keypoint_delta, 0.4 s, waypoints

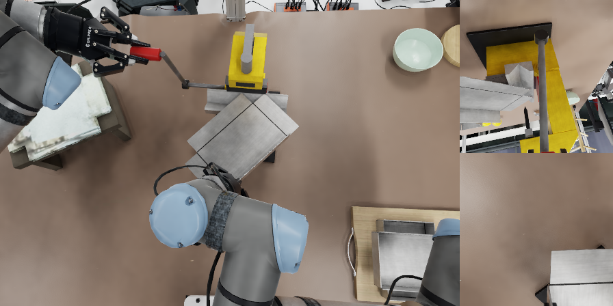R -19 652 84, 21 94 25, -68 -4 73, 3. L -207 515 337, 88 48 -2, 11 -17 98, 28. Camera 833, -5 97 23, 100 5 0

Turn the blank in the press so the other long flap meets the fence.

R421497598513500443546500446 L500500500500499504499501495
